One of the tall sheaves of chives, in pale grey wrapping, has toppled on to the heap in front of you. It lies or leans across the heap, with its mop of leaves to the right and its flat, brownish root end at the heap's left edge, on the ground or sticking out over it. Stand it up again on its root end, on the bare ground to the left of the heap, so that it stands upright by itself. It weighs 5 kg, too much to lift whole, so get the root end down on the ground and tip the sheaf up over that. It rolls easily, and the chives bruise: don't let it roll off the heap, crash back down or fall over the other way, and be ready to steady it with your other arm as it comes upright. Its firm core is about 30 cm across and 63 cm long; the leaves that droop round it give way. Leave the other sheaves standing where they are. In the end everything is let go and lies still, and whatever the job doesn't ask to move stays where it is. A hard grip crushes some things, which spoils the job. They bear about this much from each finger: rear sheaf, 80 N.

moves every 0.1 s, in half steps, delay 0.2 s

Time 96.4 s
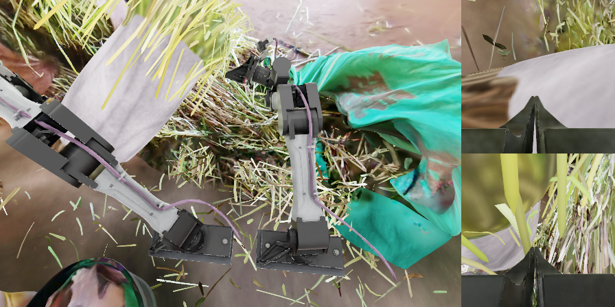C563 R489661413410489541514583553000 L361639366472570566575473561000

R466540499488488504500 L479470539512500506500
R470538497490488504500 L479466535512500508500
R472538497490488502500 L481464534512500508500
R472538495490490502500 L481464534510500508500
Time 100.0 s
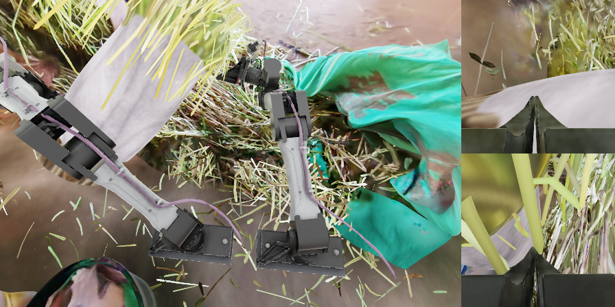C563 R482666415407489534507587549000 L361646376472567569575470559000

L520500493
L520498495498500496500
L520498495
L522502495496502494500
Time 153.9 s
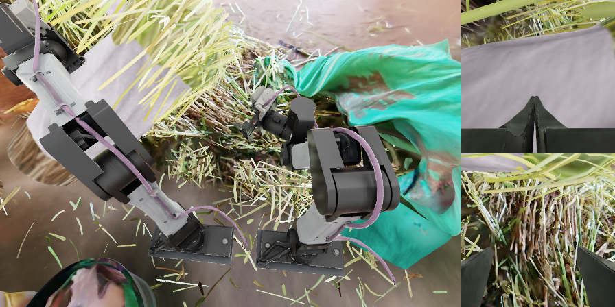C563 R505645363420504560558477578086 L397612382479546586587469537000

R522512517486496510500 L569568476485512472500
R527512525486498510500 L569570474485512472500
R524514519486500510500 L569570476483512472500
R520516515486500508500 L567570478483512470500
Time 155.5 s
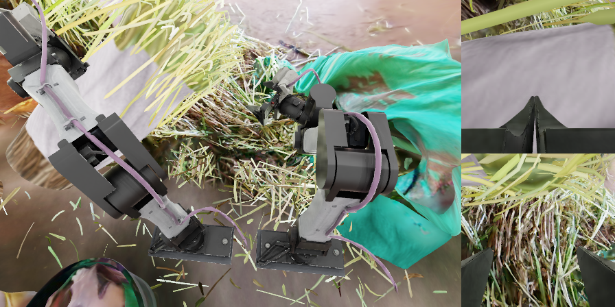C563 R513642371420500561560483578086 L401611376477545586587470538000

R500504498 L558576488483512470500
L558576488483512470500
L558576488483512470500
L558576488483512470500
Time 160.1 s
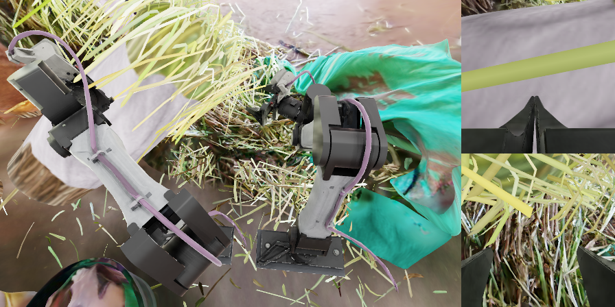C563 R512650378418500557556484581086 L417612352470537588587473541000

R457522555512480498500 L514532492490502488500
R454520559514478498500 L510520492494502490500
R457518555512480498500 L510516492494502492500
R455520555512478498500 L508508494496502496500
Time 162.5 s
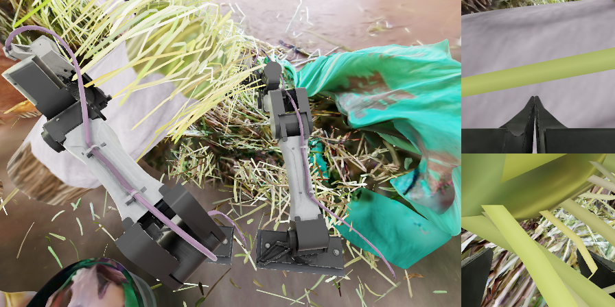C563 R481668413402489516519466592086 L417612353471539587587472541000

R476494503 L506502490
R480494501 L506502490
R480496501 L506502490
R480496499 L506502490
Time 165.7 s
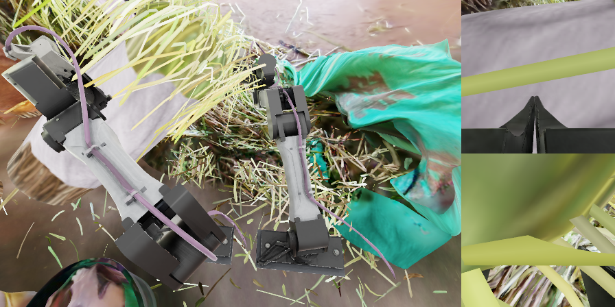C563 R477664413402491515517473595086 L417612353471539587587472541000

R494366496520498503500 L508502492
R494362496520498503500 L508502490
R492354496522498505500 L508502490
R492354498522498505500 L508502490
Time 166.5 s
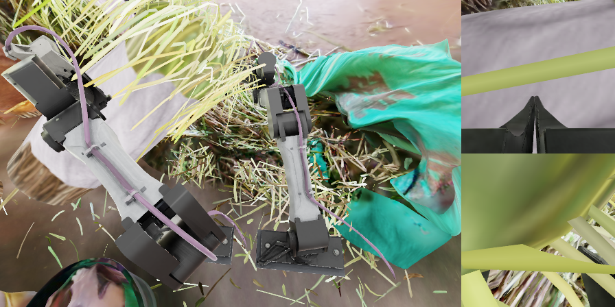C563 R477664413401492515517475595086 L417612353471539587587472541000

R492354498524498505500 L508502490
R494356498524500505500 L508502490
R494358498522500505500 L508502490
R492352498522498505500 L508502490
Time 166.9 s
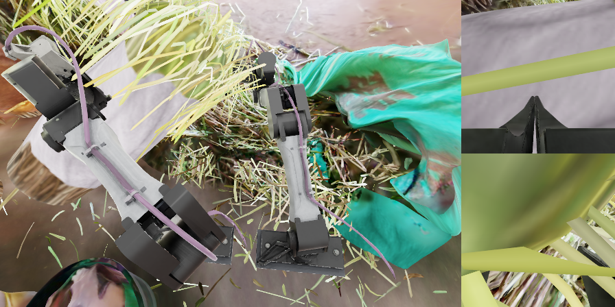C563 R477664413402493516517475595086 L417612353471539587587472541000

R500500500500500500500 L508502492
R500500500 L508502492
R500494500 L508502492
R500494500 L508502490
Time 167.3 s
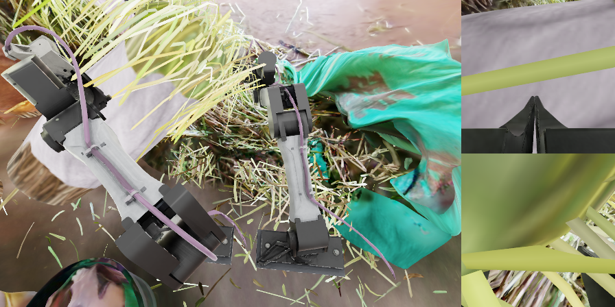C563 R478663413402493516517475595086 L417612353471539587587472541000

R498486502508500502500 L508502490
R498480502514500504500 L508502490
R498476504520500507500 L508502490
R496478502518500506500 L508502490
R494478504516500506500 L508502490
R494476504516498506500 L508502490
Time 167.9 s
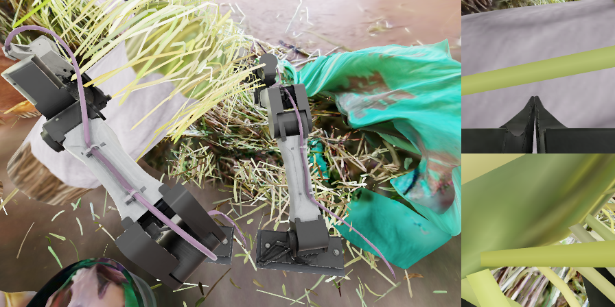C563 R478661413402489517520467592086 L417612353471539587587472541000

R494472504516498506500 L508502490
R494470506518498506500 L508502490
R494466506520500507500 L508502490
R494468506516500506500 L508502490
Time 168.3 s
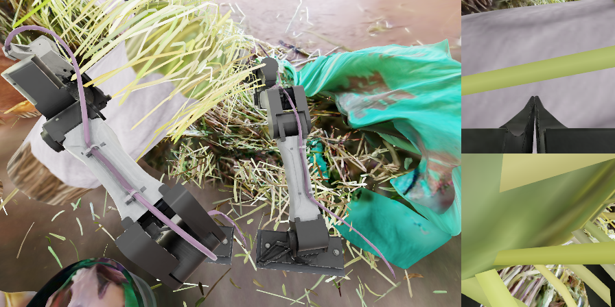C563 R478660413402485516521461590086 L417612353471539587587472541000

R494466508514500504500 L508502490
R494462510512502506500 L508502490
R494456510514502506500 L508502490
R494450512516504506500 L508502490
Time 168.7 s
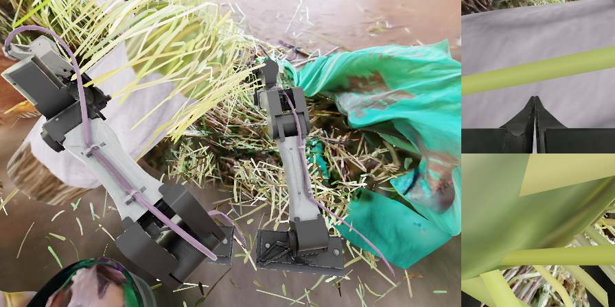C563 R478659413402484515521458589086 L417612353471539587587472541000

R494446512516504506500 L508502492
R494440514518504508500 L508502490
R494436516520504509500 L508502490
R496430516520506509500 L508502490
R496426518520506511500 L508502492
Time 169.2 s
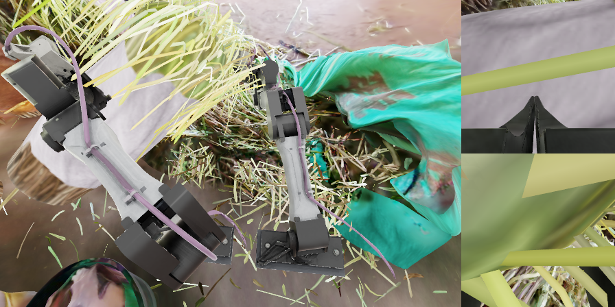C563 R478659413402484514520457588086 L417612353471539587587472541000

R496420518520508511500 L508502490
R495414520522508511500 L508502490
R495410522522510513500 L510502492
R495404522524510513500 L508502492
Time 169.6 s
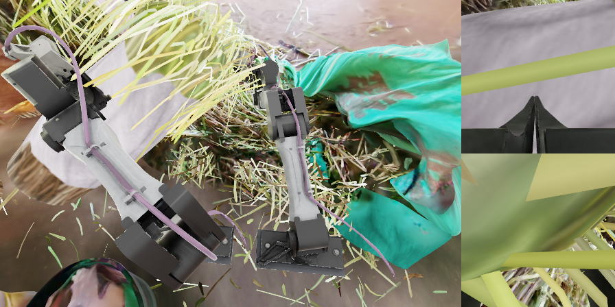C563 R478658413402484514520456588086 L417612353471539587587472541000

R495398524524510513500 L508502490
R495394524526510513500 L508502490
R495388526528512515500 L508502492
R500500500500500500500 L510502492
L510502490
L508502490
R500498502 L508502492
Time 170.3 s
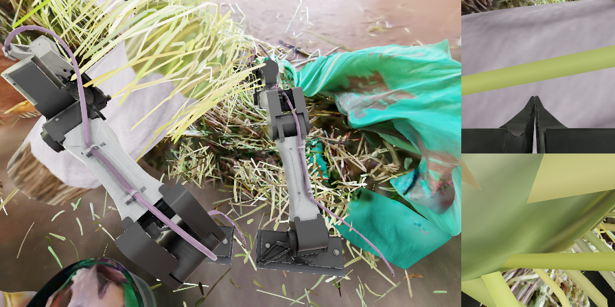C563 R478658413402484514520456587087 L417612353471539587587472541000

R500500504 L510502492
R500500504 L508502492
R500502506 L508502490
R500504506 L508502490
R500506506 L508502492
R500506508 L508502492
R502508508 L508502490
R502508508 L508502490
R502508508 L508502490
R502508508 L508502492
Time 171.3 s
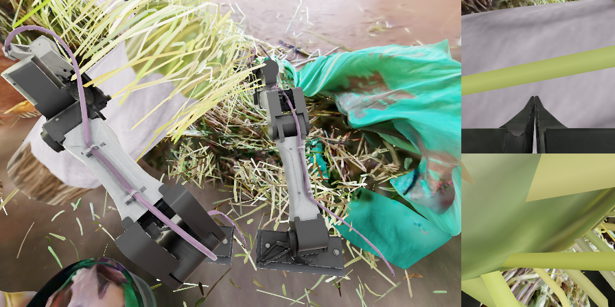C563 R478659413402484513519456588087 L417612353471539587587472541000

R508492518504508504500 L508502492
R513474528506512508500 L508502490
R517458538506518512500 L508502490
R523444549506524514500 L508502492
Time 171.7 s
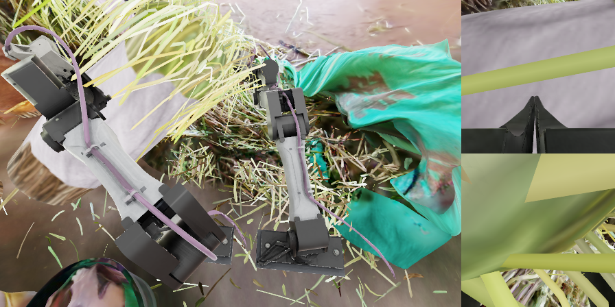C563 R478659413402485512517455588087 L417612353471539587587472541000

R523444549506524516500 L508502492
R523444547508524516500 L508502490
R525444547510526516500 L508502490
R525444547510526516500 L508502490
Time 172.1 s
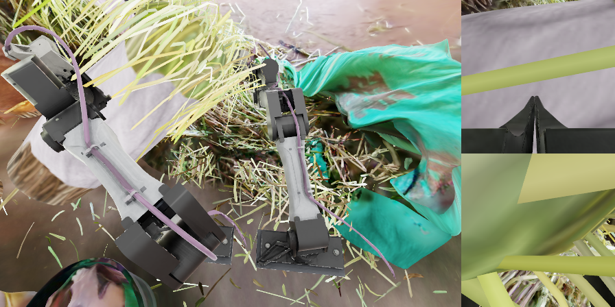C563 R478659413402485511516456588088 L417612353471539587587472541000

R525444547510526516500 L508502490
R525444547510526516500 L508502490
R521446547510524516500 L508502492
R521446545508524516500 L508502492
R521446545508526516500 L508502490
R521446545508526516500 L508502490
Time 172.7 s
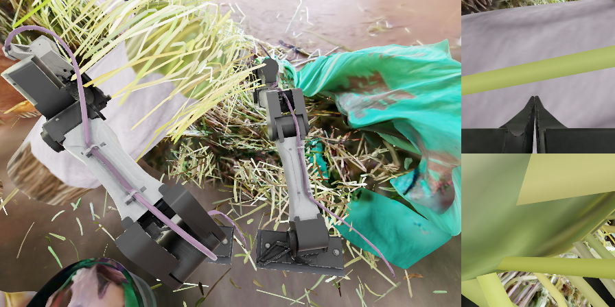C563 R477659413402485510515456588088 L417612353471539587587472541000

R521446545508526516500 L508502492
R519446545508526516500 L508502492
R515450540506524516500 L508502490
R511452538506522514500 L508502490
R507454534504520514500 L508502492
R505458532502518514500 L508502490
R509456532502518514500 L508502490
R509456532502518514500 L508502490
R509456534502518514500 L508502492
R509456534502520514500 L508502492
R509456532504520514500 L508502490
R509458532504520514500 L508502490
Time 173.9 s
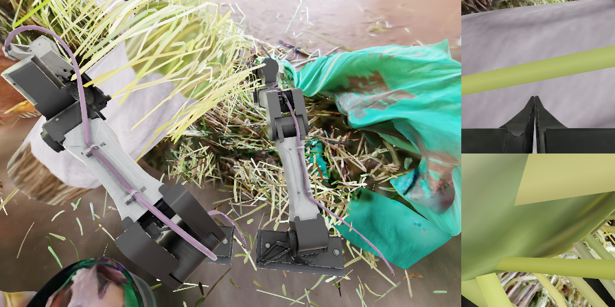C563 R477659413402485510515456589088 L417612353471539587587472541000

R509458532504520514500 L508502490
R509458532504520514500 L508502490
R509458532504518514500 L508502492
R509458532504518514500 L508502492
R509458532504518514500 L508502490
R509458532504520514500 L508502490
R509458532504520512500 L508502492
R509458532504520512500 L508502492
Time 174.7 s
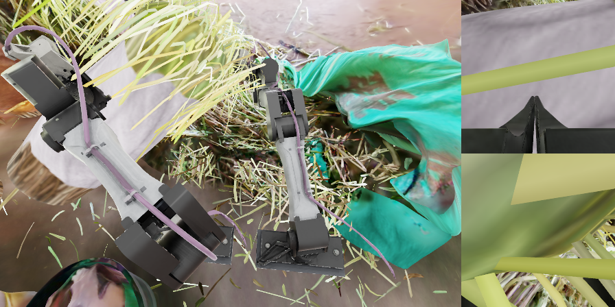C563 R477659413401486509515457589088 L417612353471539587587472541000

R509458532504520512500 L508502490
R509458532506520514500 L508502490
R507448528508516512500 L508502490
R505438522510512510500 L508502492
R506428518512508508500 L508502492
R504420514514506506500 L508502490
R504420514514506506500 L508502490
R504422514514506506500 L508502492
R504422514514506508500 L508502492
R504422514514506508500 L508502490
R504422514514506508500 L508502490
R504422514514508508500 L508502492
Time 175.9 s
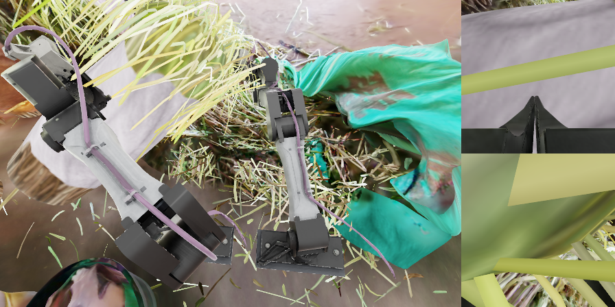C563 R477659413401486509514457589088 L417612353471539587587472541000

R504424514512508508500 L510502492
R504426514512508508500 L510502492
R504428514512508508500 L508502492
R504430514512506508500 L510502492
R504432512510506506500 L510502492
R502432512510506506500 L510502492
R502434514510508508500 L512504492
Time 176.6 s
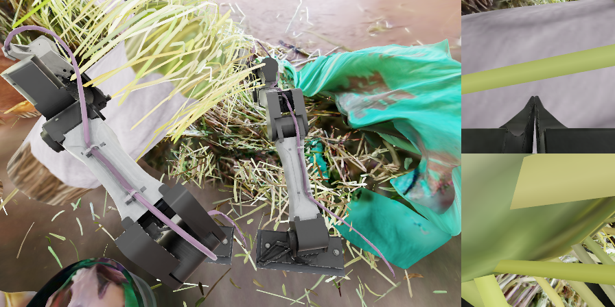C563 R477658413401486508513455588088 L416612353471539587587473542000

R502434514510508508500 L510504492
R502434514508508508500 L512504492
R504434514508508508500 L512504492
R504440514508508508500 L510502492
R502446514508506506500 L512504492
R502452512508506506500 L512504492
R502458512508506506500 L512504492
R502464514506506506500 L512504492
R502470514506506506500 L510504492
R502476514506506506500 L512504492
R502482514504506506500 L512504492
R502488514502506506500 L512504492
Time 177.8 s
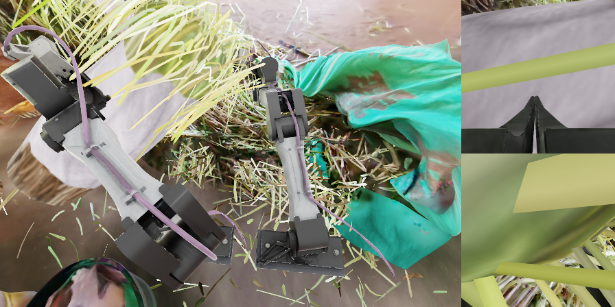C563 R477658412401487506512454588088 L416612353471539587587473542000

R502494514500508506500 L512504492
R502500514498508506500 L512504492
R502506512496508506500 L512504492
R502512512494508506500 L512504492
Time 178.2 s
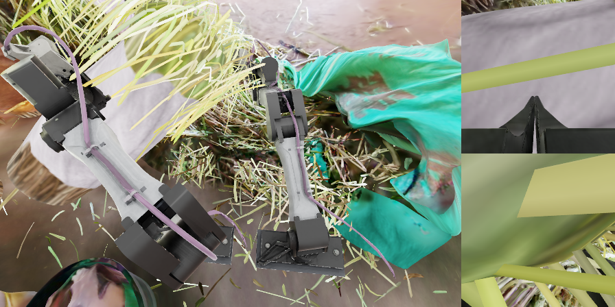C563 R477658412401487506511453587088 L416612353471539587587473541000

R502516512494508506500 L512504492
R504522512494508504500 L510504492
R504528512492508504500 L510502492
R502532510492506504500 L512504492
R502538510490506504500 L510504492
R502544510488506504500 L510502492
R502550510486508504500 L510504492
R502550510486508504500 L510504492
R502556508486508504500 L510504492
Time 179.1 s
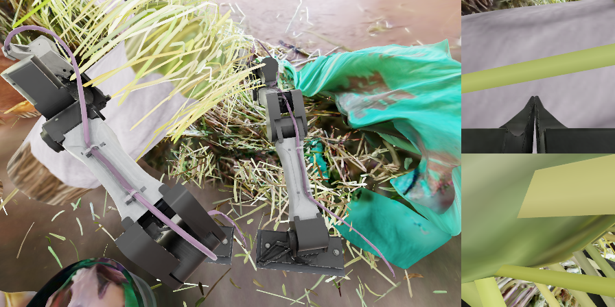C563 R477658412401487505510452587088 L416612353471539587587473541000

R504562508486508504500 L510502492
R504568508484508504500 L510504492
R504574506482508504500 L510502492
R502580506482508502500 L510502492
R502584506480508501500 L510502492
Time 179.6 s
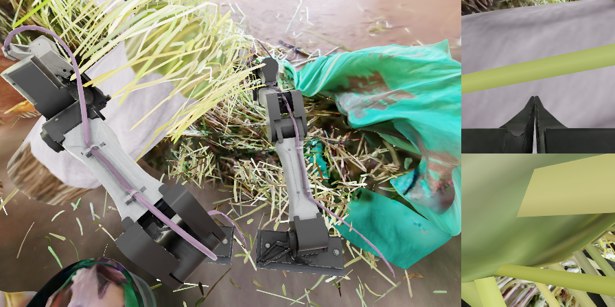C563 R477658412401487505510452587088 L416612353471539587587473541000

R502590504480508501500 L510502492
R500500500500500500500 L510502492
L510504492
R500506500 L510502492
R500508500 L510502492
R500512500 L510502492
R500512500 L510502492
R500514502 L510502492
R500518502 L510502492
R500518502 L510502492
R500522502 L510502492
R500524502 L510502492
